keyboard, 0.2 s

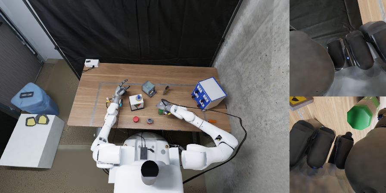R 165 1216 521, 26 95 17, 56 0 -83, 62, tips -65 -130 230, -62 -204 229, -27 -140 130, -8 -146 122, 9 -152 116. L -131 1150 735, 92 -20 34, -22 46 86, 96, tips -74 119 217, -79 234 214, -28 152 127, -8 157 118, 9 162 111. Camera 1314, 1 88 47, 100 -1 0

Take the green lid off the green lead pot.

R> d2 f7 w8 z3
